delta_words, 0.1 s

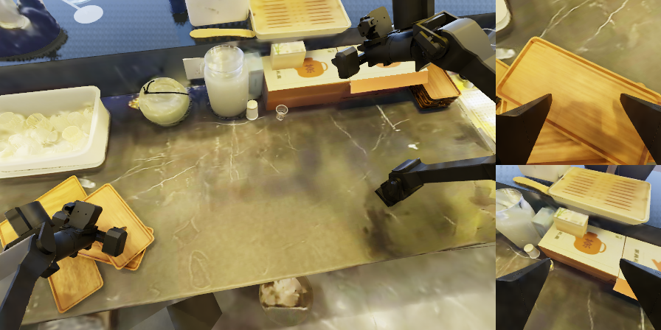R 267 449 534, -38 66 65, 86 -2 52, 86. L -386 667 130, 11 88 47, 96 4 -29, 86. Camera 732, 0 91 42, 100 0 0

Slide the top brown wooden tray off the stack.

R right 0 L left 1 down 16 near 1 tipaway 0
